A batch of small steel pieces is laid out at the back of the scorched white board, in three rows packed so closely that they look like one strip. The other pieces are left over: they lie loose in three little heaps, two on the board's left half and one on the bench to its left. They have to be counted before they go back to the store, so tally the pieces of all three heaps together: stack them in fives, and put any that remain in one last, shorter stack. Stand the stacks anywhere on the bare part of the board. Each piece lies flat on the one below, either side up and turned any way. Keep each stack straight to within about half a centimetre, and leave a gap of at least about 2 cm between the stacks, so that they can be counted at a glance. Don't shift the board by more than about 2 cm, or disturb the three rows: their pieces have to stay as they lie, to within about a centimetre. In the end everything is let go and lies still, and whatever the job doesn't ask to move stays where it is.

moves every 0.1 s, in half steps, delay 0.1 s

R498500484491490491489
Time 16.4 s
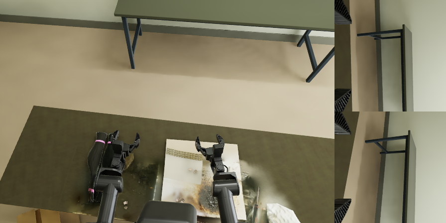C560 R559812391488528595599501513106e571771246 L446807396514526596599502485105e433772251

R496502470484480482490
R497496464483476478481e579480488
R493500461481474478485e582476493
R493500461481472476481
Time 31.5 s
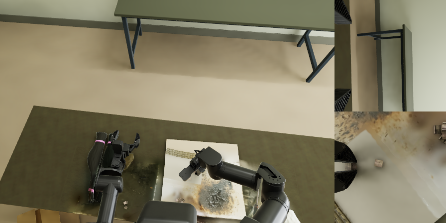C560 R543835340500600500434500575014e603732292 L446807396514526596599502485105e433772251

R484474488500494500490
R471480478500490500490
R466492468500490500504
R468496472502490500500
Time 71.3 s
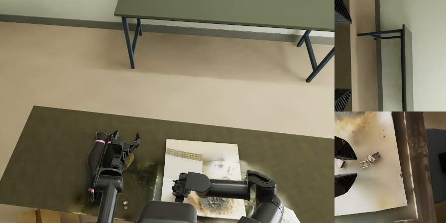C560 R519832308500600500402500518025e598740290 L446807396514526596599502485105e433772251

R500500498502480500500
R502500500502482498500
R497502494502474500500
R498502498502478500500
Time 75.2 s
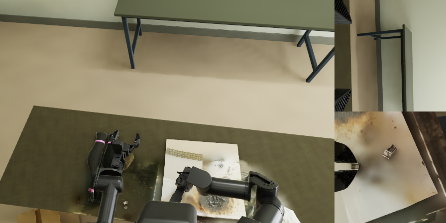C560 R523834317500600501412500547012e599741288 L446807396514526596599502485105e433772251

R500500500500500500504
hold
hold
R500500500500500500514
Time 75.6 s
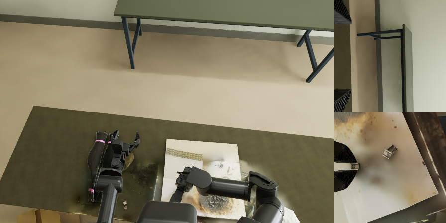C560 R523834317500600501412500547012e599742288 L446807396514526596599502485105e433772251

R500500500500500500513
R500500500500500500510
hold
hold
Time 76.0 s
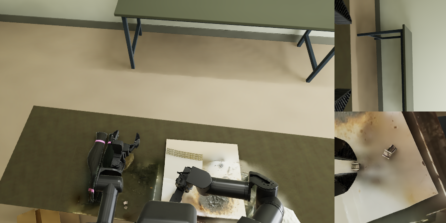C560 R523834317500600501412500547022e599742288 L446807396514526596599502485105e433772251

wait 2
R500490500500496500500
R500480500500494500500
R498476498500480500500
R497478492500466500500
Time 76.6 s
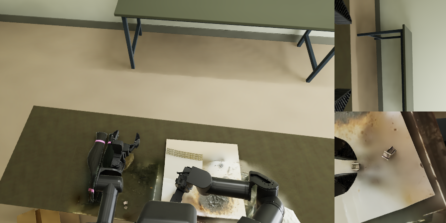C560 R523832316500600500408500540023e599740289 L446807396514526596599502485105e433772251

R498486486500460500500
R498492482500460500500
R498496482500462500500
R498498482502462498500
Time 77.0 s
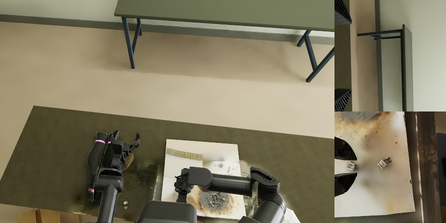C560 R522830313499600500401499515023e600737291 L446807396514526596599502485105e433772251

R493498481502462498500
R491498479500460500500
R494498483500460500500
R496500482502462500500
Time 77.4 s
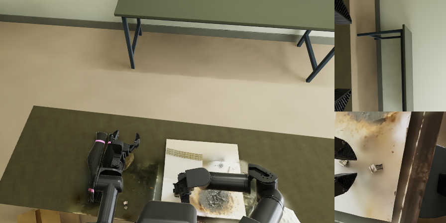C560 R520830307500600500401500483023e598735295 L446807396514526596599502485105e433772251

R493502481502462500500
R493502479500460500500
R497500490500476500500
R499502496500480500500e491502505
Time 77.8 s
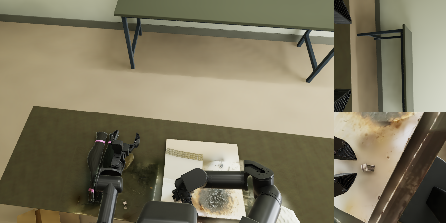C560 R519830303500600500408500461023e595733298 L446807396514526596599502485105e433772251

R497506492500476500500e489504506
R493506489500478500500
R495510493500484500500
R500512498500490500500
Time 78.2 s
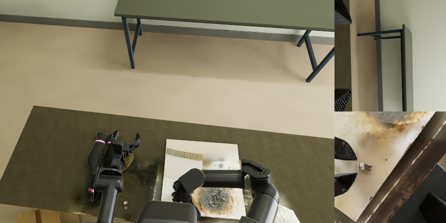C560 R518832301500600500416500446023e593734299 L446807396514526596599502485105e433772251

R502514502500492500500
R502510502
hold
hold
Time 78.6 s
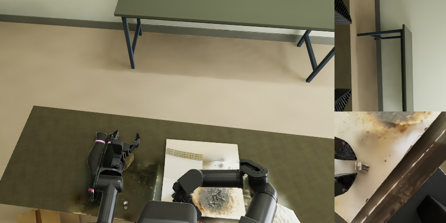C560 R519834301500600500418499443023e592734300 L446807396514526596599502485105e433772251

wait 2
R500502500502502500500
R500504500502504500500
R502512498
R502520500
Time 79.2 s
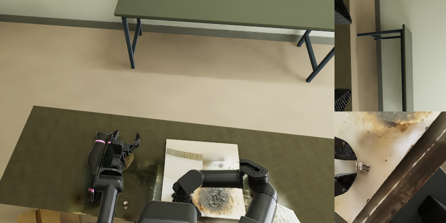C560 R518834302500600501417500444023e591734299 L446807396514526596599502485105e433772251

R502516500
R500508498
R500504498500502500485
R500502498500502500485
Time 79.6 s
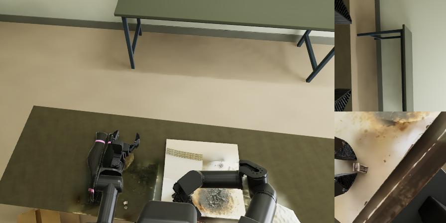C560 R519837302500600500417500445021e591735299 L446807396514526596599502485105e433772251

R500502498500500500489
hold
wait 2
R500490500500504500504
R500480500500508500500
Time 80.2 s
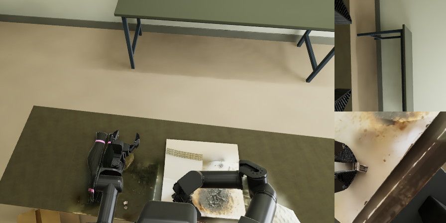C560 R519836301500600501416500445014e592735299 L446807396514526596599502485105e433772251

R501472504500522500500
R501472510500534500500
R504478514500538502500
R504484518500540502500
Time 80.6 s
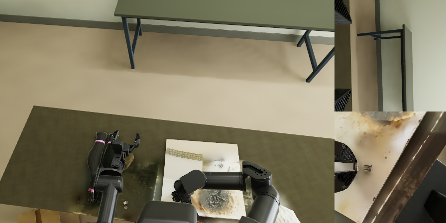C560 R519832303500600501408501460014e595735297 L446807396514526596599502485105e433772251

R507488521498540500500
R507490523498538500500
R508494527500540500500
R507496525500540500500
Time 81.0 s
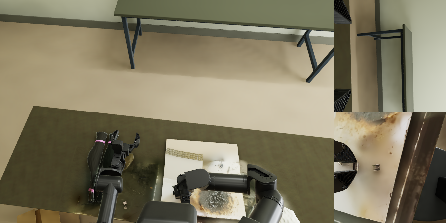C560 R520830308500600501400501492014e598737293 L446807396514526596599502485105e433772251

R507498523500540502500
R509500523500540502500
R509500523498538500500
R507500523498538500500
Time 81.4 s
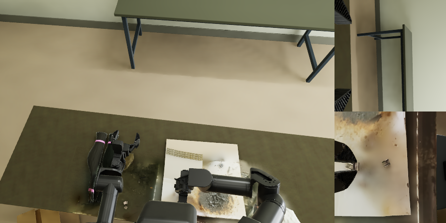C560 R522830313500600500402500520014e600739290 L446807396514526596599502485105e433772251

R504500516500524500500e502514486
R505504509500520500500e500514484
R506504513500522500500
R506504517500524500500
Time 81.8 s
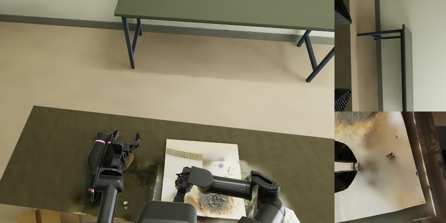C560 R523831316500600500407500537014e600741288 L446807396514526596599502485105e433772251

R504502512500516500500
R501506504500508500500
R498510502500508500500
R501514504500508502500
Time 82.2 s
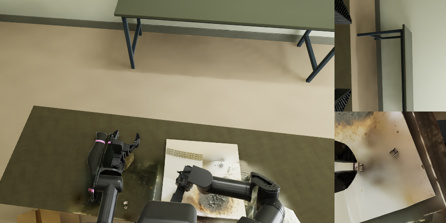C560 R524832317501600500410500544014e600742287 L446807396514526596599502485105e433772251

R500510502
R502502502
hold
R502500504
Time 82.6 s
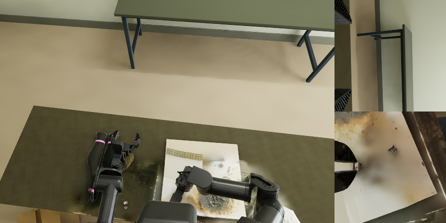C560 R523833317500600500411500546014e599743286 L446807396514526596599502485105e433772251

R502500504
R502498504
hold
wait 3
R498500500500500500514
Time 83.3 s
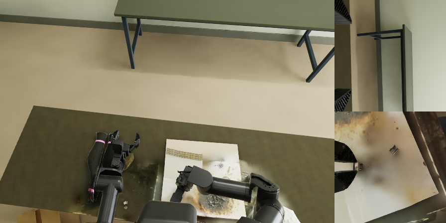C560 R524833318500600501412499547014e600743286 L446807396514526596599502485105e433772251

R498500500500500500513
R500500500500500500510
hold
hold
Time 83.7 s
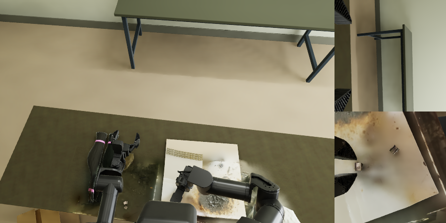C560 R524833318500600501412499547024e600743286 L446807396514526596599502485105e433772251

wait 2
R500486498500498500500
R499472496500494498500
R498474482500480500500
R496482466500466500500
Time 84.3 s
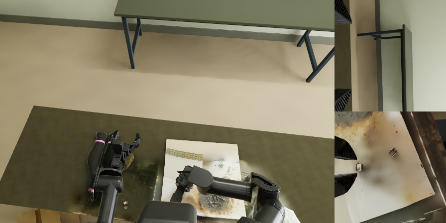C560 R523829316500600500409500541025e600741287 L446807396514526596599502485105e433772251

R498492454500460500500
R498496454500460500500
R500500454500462500500
R498502454502462500500
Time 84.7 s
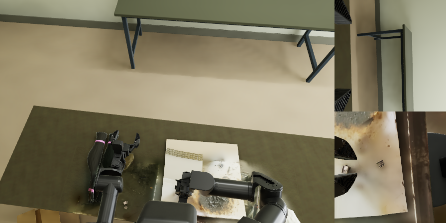C560 R522828308500600500401500517025e602739287 L446807396514526596599502485105e433772251

R498506454500462500500
R499508458500466500500
R499508474502476498500
R497512478500478500500
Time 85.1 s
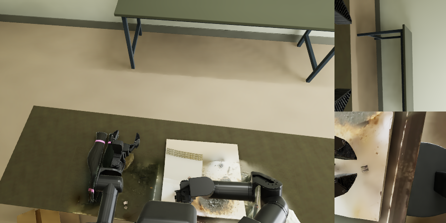C560 R522829299500600500400500491025e602738288 L446807396514526596599502485105e433772251

R498514484500478500500
R503516490500480498500
R499514492500482500500
R499508496500490500500
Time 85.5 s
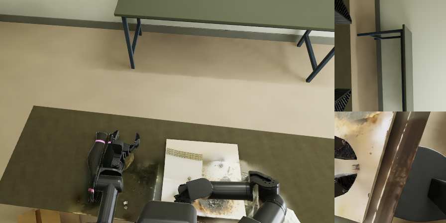C560 R521832296500600500403500477025e601739289 L446807396514526596599502485105e433772251

R500508498500494500500
R500512500502492500500
R502516500502492500500
R502512498
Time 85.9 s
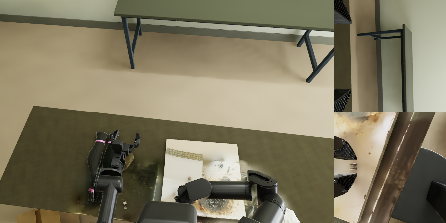C560 R521834296500600500404500473025e600739290 L446807396514526596599502485105e433772251

R502506500
hold
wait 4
R500508500
R498516500500498498500
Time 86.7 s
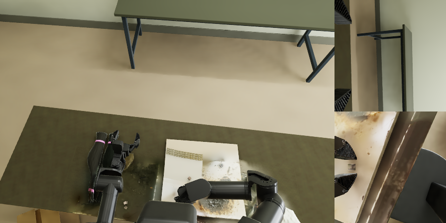C560 R522835296500600501404500472025e599739290 L446807396514526596599502485105e433772251

R500512498498498498482
R499506496498500500482
R502502498500500500487
hold
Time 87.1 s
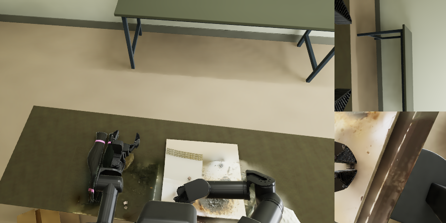C560 R521837296500600500404500471011e598740290 L446807396514526596599502485105e433772251

hold
hold
R502488498500504500504
R502474500500508500500
R499464510500522500500
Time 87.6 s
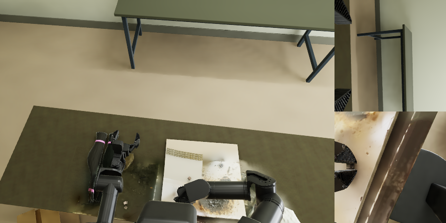C560 R522835295501600500404501473012e599739290 L446807396514526596599502485105e433772251

R497464525500534502500
R498474533500538502500
R499482538500538500500
R499490540500540500490
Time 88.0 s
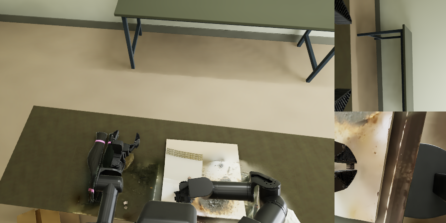C560 R522830301501600500400501499012e602739288 L446807396514526596599502485105e433772251

R500494544500540502490
R501498542500540500504
R501500540500536500500
R497500525500522502490
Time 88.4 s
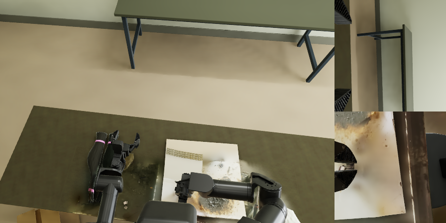C560 R522829309501600500404501527012e601741287 L446807396514526596599502485105e433772251

R497500521500518500490
R497502521500520500504
R497502521500520502500
R498502516500516502500
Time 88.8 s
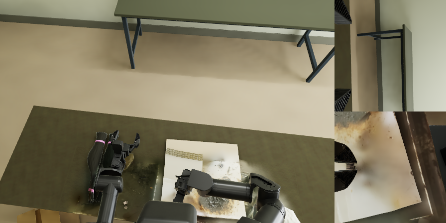C560 R522830313500600500408500539012e600742286 L446807396514526596599502485105e433772251

R497500510500510500490
R495504507500506500490
R497510504500508500504
R497512504500508502500
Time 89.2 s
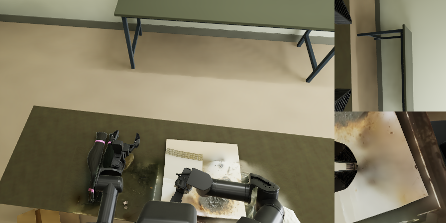C560 R522831314501600500410501544012e600743286 L446807396514526596599502485105e433772251

R497508504500504502490
R499502504
R496498502500502500504
R496496502
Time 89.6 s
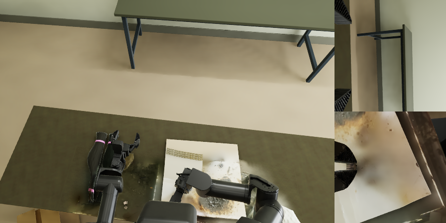C560 R523833315500600500412501547012e599744285 L446807396514526596599502485105e433772251

R496496502500500500490
R496498502
R498498502500500502504e499506494
hold
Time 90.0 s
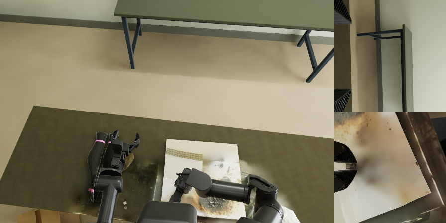C560 R522833315500600500412500547012e599744285 L446807396514526596599502485105e433772251

R502500500500500500490
hold
R500500500500500500504
hold
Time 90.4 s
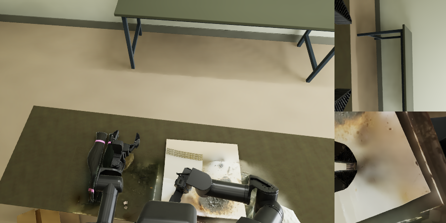C560 R522832315500600500412500547012e599745285 L446807396514526596599502485105e433772251

R500500502502500500490
hold
R499500496500500500504
hold
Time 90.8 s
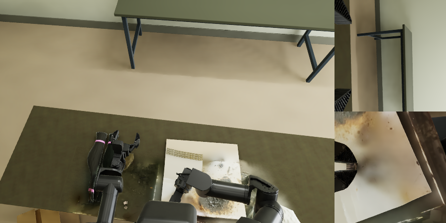C560 R522832315500600500412500547012e599745285 L446807396514526596599502485105e433772251

R500500500500500500490
hold
R500500502500500500504
R500500500500500500514
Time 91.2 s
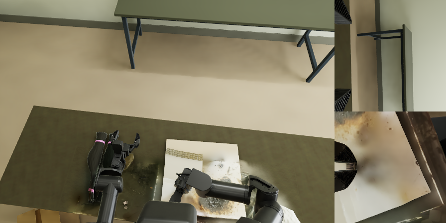C560 R522832315500600500412500547012e599745285 L446807396514526596599502485105e433772251

R500500500500500500512
R500500500500500500510
hold
hold
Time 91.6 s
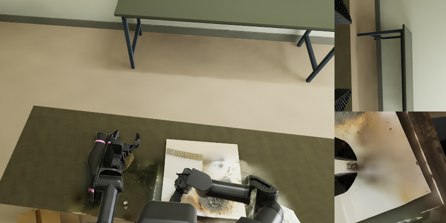C560 R522832315500600500412500547022e599745285 L446807396514526596599502485105e433772251

hold
hold
hold
R500486500 L501500480495512511490
R500472500 L501502460490524519490
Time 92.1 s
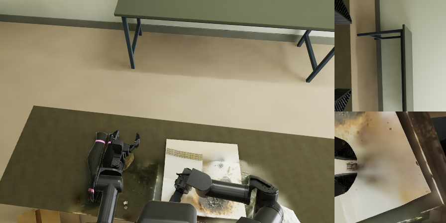C560 R522832314500600500412500547023e600744284 L446807394517528595598504482104e429771249

R517454508500500500513 L497502446491526521481e419480466
R534444512500500500513 L502504439493524521485e420476462
R534452514502500500510 L504506449492518517491
R542462513502500500514 L506506451492518515487
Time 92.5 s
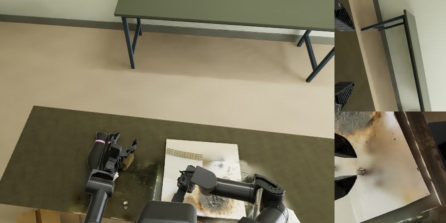C560 R527823316500600500412500547034e605740284 L446808384527536589593516466085e417768244

R556468513500500500512 L505502447492522517490
R559472519502502500509 L501506447494520515492
R559476519 L501506447494518515487
R565478516 L501508443492520517489
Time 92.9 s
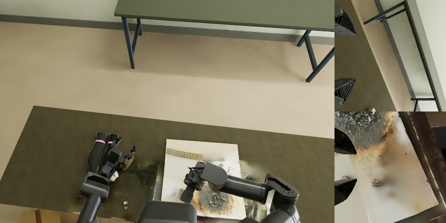C560 R537818318501600500412500547045e612734281 L446808375534543584586523454075e409764239

R563482518 L502506449492518515492
R561484518 L500506450492518515487
R567484518 L499506446492520517489
R567486518 L498506452494518517492
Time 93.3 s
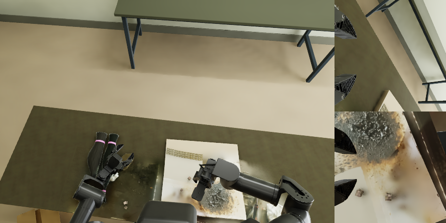C560 R551814320500600500412500547046e619726276 L446809363540553575574530440059e399757235

R561488518 L499510442492522519487
R559490517 L499512430489526522489
R538494511 L498508454494516515492
R513496506 L500506456494518515487
